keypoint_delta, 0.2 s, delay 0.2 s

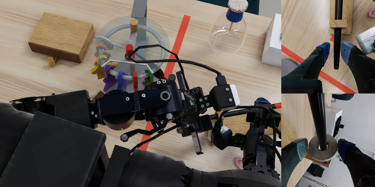R 258 693 315, 26 34 90, -6 -93 37, 43. L 135 683 293, 50 84 23, 20 15 -97, 18. Camera 800, 0 89 45, 100 0 0

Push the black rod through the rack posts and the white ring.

R500500500501515494499483507 L461480493506497501501496509
